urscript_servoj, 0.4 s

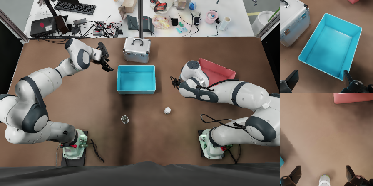R joints 20 -12 16 -150 6 137 62, 338 -284 181, -2 0 -100, -52 -85 1, 88. L joints -9 -10 -16 -134 -41 137 69, 480 234 307, 12 -50 -86, -91 -40 10, 88. Camera -143 13 1315, 37 1 -93, 0 -100 -1
servoj([0.3457, -0.2119, 0.2746, -2.6147, 0.0974, 2.3885, 1.0854]) # right
rq_move(0) # right
servoj([-0.1509, -0.1694, -0.2770, -2.3330, -0.7127, 2.3941, 1.1964]) # left
rq_move(0) # left

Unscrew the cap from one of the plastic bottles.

servoj([0.4162, -0.2525, 0.3887, -2.7374, 0.1643, 2.4966, 1.3158]) # right
servoj([-0.2233, -0.1291, -0.2820, -2.3631, -0.8799, 2.4465, 1.4741]) # left
